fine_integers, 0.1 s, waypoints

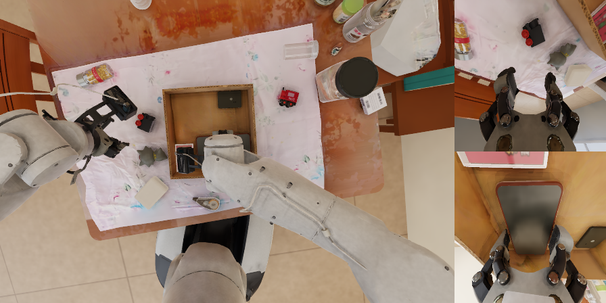R 366 41 26, -1 4 -100, 97 25 0, 83. L 356 323 113, 2 -2 -100, -60 -80 0, 56. Camera 444 44 706, -13 -2 -99, 18 -98 0
36620,4091,2646,-19050,-24599,-431,8285,35559,32274,11323,29652,-9968,458,5641

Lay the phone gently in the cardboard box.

36381,4133,2181,-19012,-24600,-424,4218,35499,32311,11302,29671,-9976,460,5601
